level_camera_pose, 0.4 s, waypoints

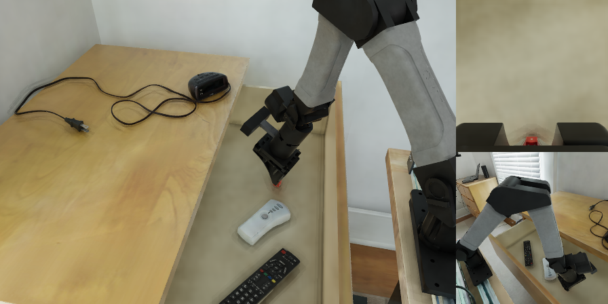R 126 660 699, -34 91 24, 57 0 82, 12. Camera 476, 0 63 78, 100 0 0
R531665425466591524557500582012

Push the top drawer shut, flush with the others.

R532667424467591524559500580038
